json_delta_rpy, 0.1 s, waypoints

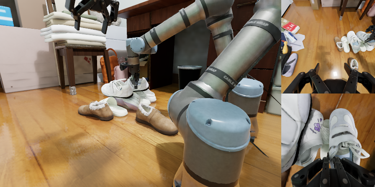R 617 -170 128, 7 -20 -98, 42 -88 21, 15. L 371 280 414, 47 0 -88, 0 -100 -1, 88. Camera -64 522 339, 66 -71 -26, -73 -68 0

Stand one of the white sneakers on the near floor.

{"right": {"position": {"x": -0.2, "y": -0.2, "z": 26.7}, "rotation": {"roll": -0.1, "pitch": 0.2, "yaw": 0.0}, "grip": 0.00}}
